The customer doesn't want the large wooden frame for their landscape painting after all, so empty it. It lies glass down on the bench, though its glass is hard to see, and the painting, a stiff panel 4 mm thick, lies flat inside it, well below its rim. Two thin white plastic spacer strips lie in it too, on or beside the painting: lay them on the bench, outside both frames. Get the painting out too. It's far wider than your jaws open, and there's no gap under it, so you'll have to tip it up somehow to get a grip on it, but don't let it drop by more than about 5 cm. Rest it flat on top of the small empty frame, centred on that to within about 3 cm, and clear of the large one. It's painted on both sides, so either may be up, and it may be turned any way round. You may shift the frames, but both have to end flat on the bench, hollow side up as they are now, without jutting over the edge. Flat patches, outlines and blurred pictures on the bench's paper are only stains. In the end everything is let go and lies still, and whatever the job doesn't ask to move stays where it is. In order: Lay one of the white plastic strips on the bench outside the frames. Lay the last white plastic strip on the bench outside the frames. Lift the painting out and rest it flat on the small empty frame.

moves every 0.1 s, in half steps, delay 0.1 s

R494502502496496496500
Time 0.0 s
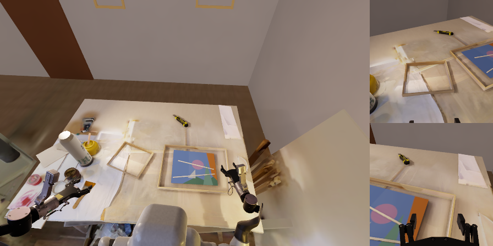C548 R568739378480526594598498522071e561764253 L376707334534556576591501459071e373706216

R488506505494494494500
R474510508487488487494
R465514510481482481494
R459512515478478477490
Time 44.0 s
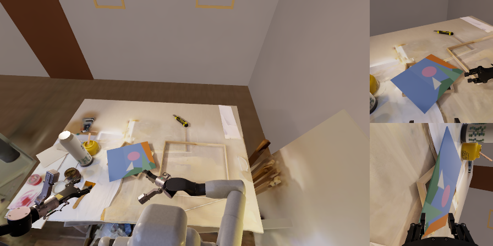C548 R439752368430550552461413530039e564708327 L376707334534556576591501459071e373706216

done
